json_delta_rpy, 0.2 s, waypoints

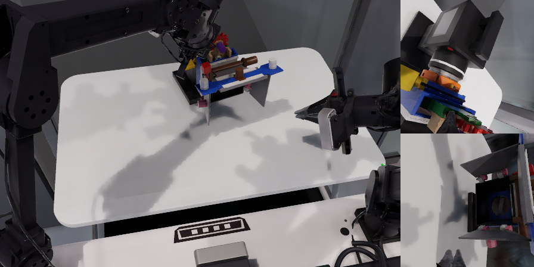R 219 -224 134, 51 75 -42, 51 14 85, 0. L 387 -55 205, 65 -23 -72, 52 -55 65, 0. Camera -271 78 698, 64 -12 -76, -19 -98 0

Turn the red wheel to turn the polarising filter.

{"right": {"position": {"x": 0.0, "y": 0.2, "z": -0.1}, "rotation": {"roll": 0.1, "pitch": 0.1, "yaw": 0.0}}, "left": {"position": {"x": 1.3, "y": -6.8, "z": 1.0}, "rotation": {"roll": -1.8, "pitch": -0.5, "yaw": -0.9}}}
